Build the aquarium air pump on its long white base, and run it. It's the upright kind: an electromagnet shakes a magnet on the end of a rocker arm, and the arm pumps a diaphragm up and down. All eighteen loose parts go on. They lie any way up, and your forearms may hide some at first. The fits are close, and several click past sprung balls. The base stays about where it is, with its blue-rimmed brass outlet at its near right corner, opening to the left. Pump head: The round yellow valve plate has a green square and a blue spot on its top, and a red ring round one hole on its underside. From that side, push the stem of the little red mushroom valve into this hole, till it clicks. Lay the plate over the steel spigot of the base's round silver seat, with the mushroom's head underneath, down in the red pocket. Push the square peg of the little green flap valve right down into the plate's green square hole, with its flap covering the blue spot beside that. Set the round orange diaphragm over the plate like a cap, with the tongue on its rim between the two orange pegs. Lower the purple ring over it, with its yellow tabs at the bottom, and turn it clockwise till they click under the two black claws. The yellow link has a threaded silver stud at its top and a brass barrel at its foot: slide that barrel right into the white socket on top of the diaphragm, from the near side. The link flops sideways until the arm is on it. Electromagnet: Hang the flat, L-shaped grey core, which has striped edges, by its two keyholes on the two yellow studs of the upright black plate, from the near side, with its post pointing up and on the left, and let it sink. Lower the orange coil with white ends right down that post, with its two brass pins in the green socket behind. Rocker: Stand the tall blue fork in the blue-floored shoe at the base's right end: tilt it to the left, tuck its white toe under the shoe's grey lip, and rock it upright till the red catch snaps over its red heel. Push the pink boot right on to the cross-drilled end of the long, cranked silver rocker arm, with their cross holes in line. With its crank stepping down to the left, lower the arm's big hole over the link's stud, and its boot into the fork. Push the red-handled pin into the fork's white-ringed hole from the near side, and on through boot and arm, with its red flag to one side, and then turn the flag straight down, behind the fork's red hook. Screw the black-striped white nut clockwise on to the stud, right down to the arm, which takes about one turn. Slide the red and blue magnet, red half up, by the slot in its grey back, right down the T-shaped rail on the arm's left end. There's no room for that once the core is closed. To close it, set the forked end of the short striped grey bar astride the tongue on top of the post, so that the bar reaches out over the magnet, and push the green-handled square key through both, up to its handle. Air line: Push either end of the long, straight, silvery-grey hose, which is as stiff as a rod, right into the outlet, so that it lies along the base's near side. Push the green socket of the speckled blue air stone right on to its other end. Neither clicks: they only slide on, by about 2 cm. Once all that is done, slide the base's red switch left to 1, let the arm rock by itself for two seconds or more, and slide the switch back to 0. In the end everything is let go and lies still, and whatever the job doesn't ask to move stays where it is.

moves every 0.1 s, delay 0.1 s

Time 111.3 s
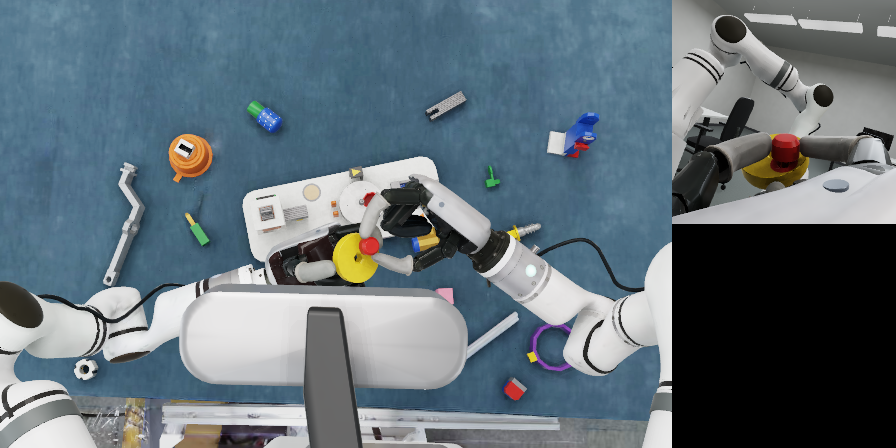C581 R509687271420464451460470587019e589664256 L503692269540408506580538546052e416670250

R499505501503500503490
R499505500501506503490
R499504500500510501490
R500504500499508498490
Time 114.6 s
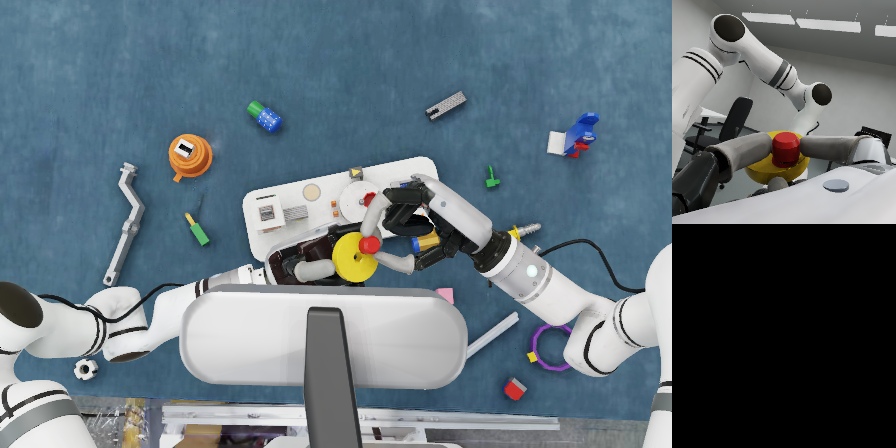C581 R509687272420464452461470587019e589664256 L503692270540408506580538546052e416670250

R498503499504500505490
R499503498502506504490
R500502499502510502490
R500501499500508499490
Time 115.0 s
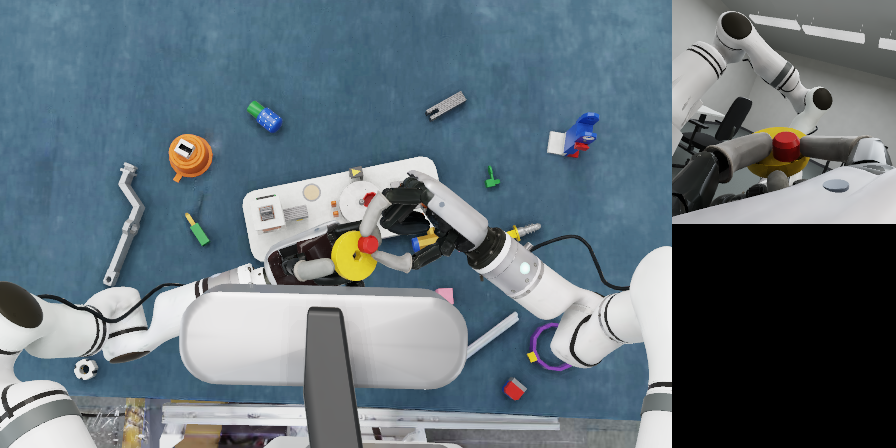C581 R509688272420463452465463586019e588669255 L502691270539408506580538546052e416670250

R500502500500505495490
R500502500500499492490
R500502500499494491490
R500502500498492494490
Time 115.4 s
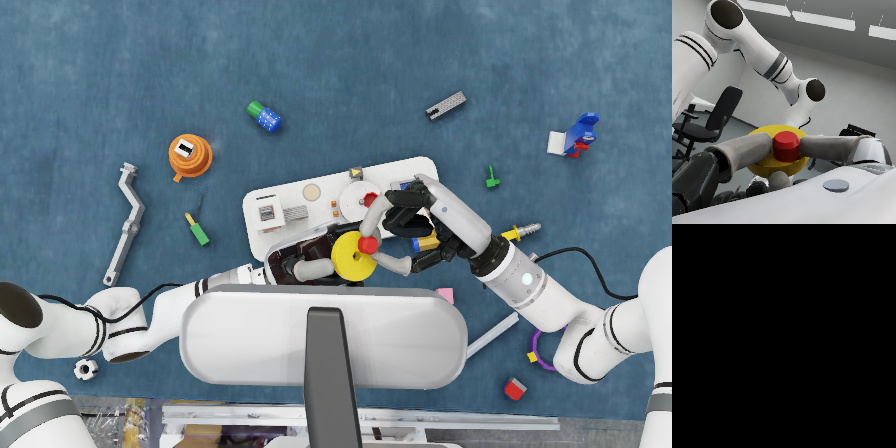C581 R509688272417469454465466587018e589666255 L502691270539408506580538546052e416670250

R500503499497492497490
R500503499499498501490
R499503499500504505490
R499502499500503504490
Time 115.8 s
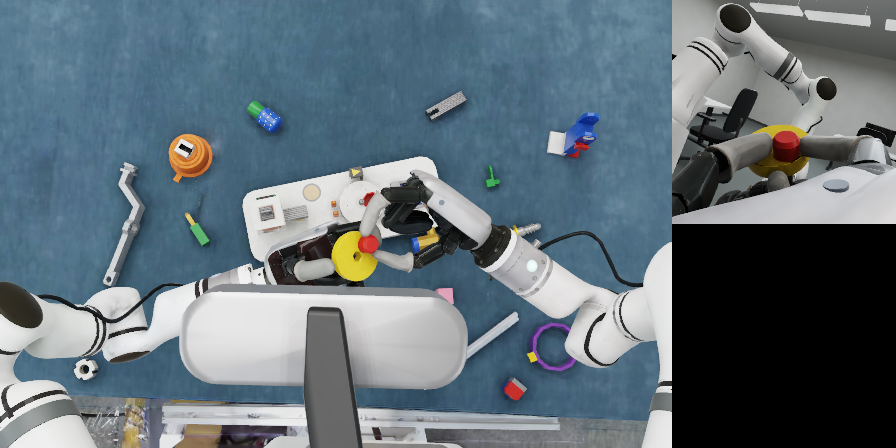C581 R509688272418467453463467587018e589664256 L502692270540408506580538546052e416670250

R499502499
R499502499
R499502499
R499501499
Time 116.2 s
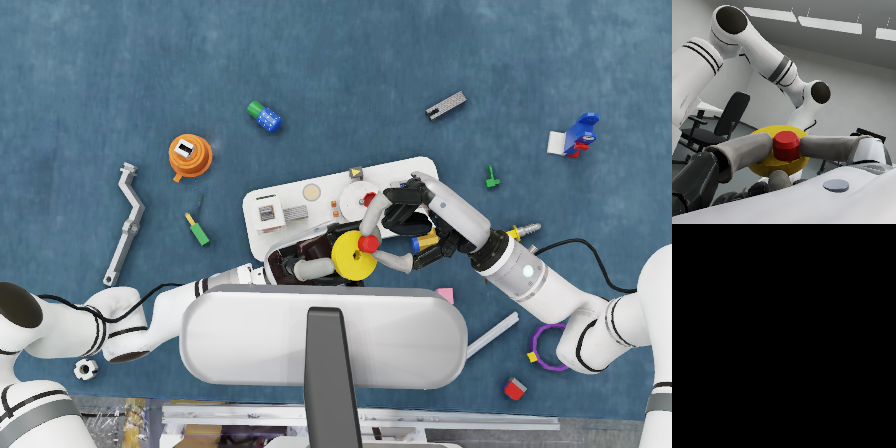C581 R509689272419466453464466587018e589667255 L502692270540408506580538546052e416670250

R499501499
R499501499
R499501499
R499501499
R499501499
R499501499
R499501499
R499501499
hold
R500500500
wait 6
R500501500500500500516
R500501500500500500516
R500500500500500500513
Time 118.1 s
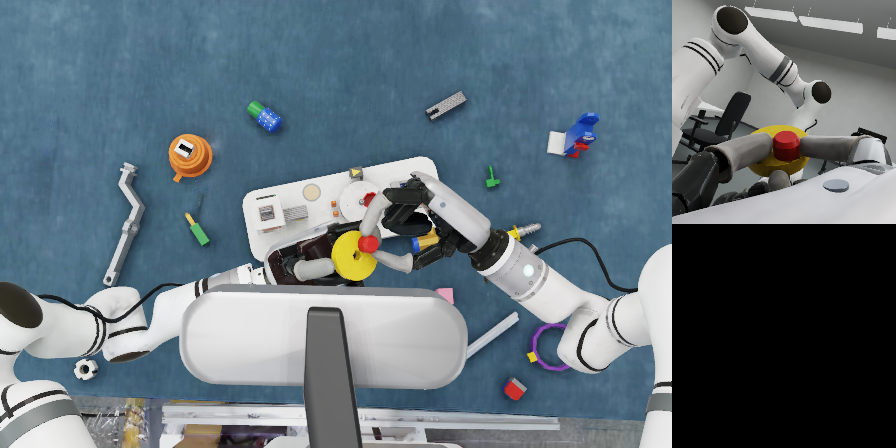C581 R509689272419466453464466587020e589666255 L502692270540408506580538546052e416670250

hold
hold
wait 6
R512492503 L500507502505501504490
R525484505 L501513505511502508490
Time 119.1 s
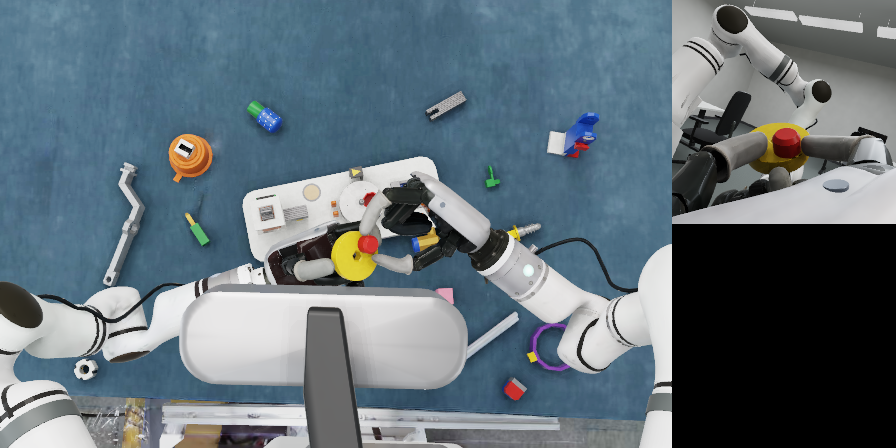C581 R510689272419466453463467587024e590665255 L503692270541409504580537546052e417670250

R524483505 L500513506510501508490
R527491501503501504500 L500512505508501507490
R533499498503500506500 L501514505509502508490
R536503498504501506500 L500515507510502508490
